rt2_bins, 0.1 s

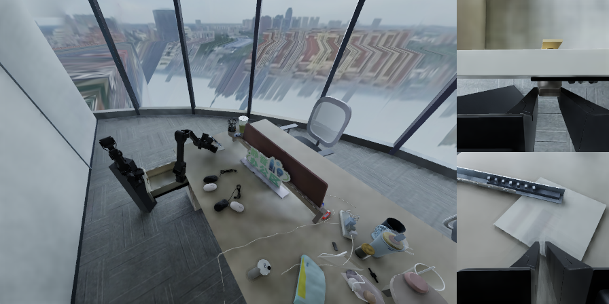R 435 -409 17, 68 -26 -69, -35 -94 2, 6. L -34 102 -142, 31 -24 -92, -66 -75 -3, 18. Camera -640 -915 991, 72 23 -66, 31 -95 0

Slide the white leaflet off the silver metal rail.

0 125 130 128 129 128 129 234 128 128 128 128 128 128 218
